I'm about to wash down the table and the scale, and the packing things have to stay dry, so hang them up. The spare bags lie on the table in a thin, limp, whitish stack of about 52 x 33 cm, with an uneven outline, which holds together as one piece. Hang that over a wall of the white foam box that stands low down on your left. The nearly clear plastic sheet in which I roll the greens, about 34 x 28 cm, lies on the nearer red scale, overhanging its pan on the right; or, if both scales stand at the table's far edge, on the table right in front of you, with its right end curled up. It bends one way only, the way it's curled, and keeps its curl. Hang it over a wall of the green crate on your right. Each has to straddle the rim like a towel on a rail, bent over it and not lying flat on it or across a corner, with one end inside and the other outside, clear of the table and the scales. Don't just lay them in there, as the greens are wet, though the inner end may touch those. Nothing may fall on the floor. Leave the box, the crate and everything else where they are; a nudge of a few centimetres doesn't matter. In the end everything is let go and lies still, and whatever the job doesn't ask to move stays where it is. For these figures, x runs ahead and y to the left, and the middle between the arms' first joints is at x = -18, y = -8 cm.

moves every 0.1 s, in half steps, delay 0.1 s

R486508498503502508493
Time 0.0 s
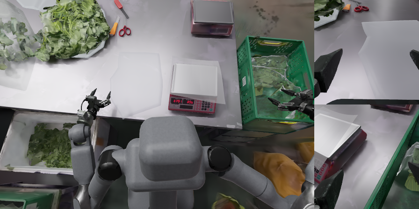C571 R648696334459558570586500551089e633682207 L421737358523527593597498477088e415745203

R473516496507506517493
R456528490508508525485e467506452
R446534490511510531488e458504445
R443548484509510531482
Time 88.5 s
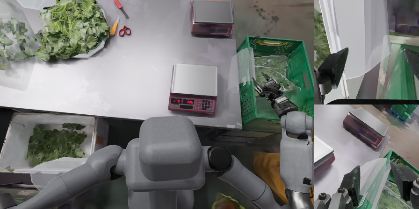C571 R629691357489540591575443534045e628681199 L345778200488596524494524403074e396631214

hold
hold
hold
hold
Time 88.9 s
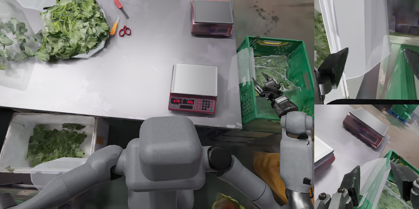C571 R629691357489540591575443534045e628681199 L345778200488596524494524403074e396631214

done
